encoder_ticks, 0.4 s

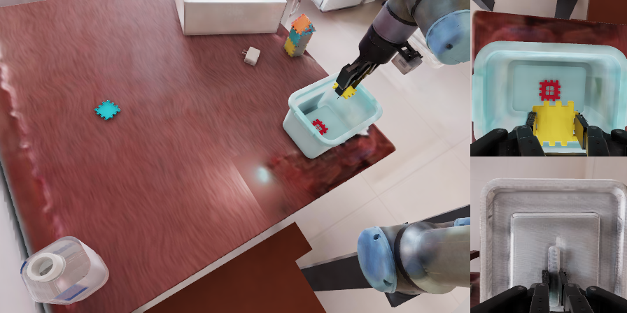R joints 111 -75 82 -98 -91 -84, 511 35 282, 2 -1 -100, -96 -27 -1, 13. L joints 75 -97 119 -113 -91 -30, 432 328 187, 0 0 -100, -27 96 0, 47. Camera 105 848 686, 38 -30 -88, -34 -93 17
3316,1189,2980,935,1011,1097,13,2906,946,3404,762,1018,1712,47

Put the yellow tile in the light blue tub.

3316,1189,2980,935,1011,1097,0,2895,931,3423,758,1018,1709,7
